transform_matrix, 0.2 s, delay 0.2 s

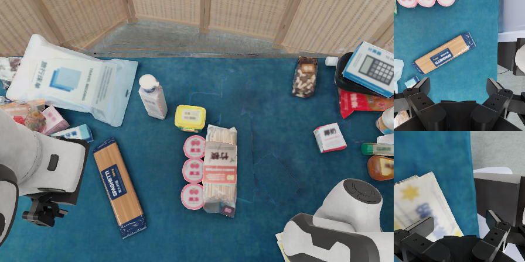R 225 -295 14, -43 5 -90, -90 8 43, 85. L 331 248 315, -2 -1 -100, -100 2 2, 85. Camera 248 4 873, 36 1 -93, 7 -100 1
right matrix: -0.092 -0.900 -0.427 0.225 -0.996 0.080 0.046 -0.295 -0.007 0.429 -0.903 0.014; gripper: 0.085
left matrix: -0.024 -1.000 -0.018 0.331 -1.000 0.024 -0.010 0.248 0.010 0.018 -1.000 0.315; gripper: 0.085

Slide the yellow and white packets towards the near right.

right matrix: -0.081 -0.912 -0.402 0.225 -0.997 0.073 0.035 -0.294 -0.003 0.403 -0.915 0.034
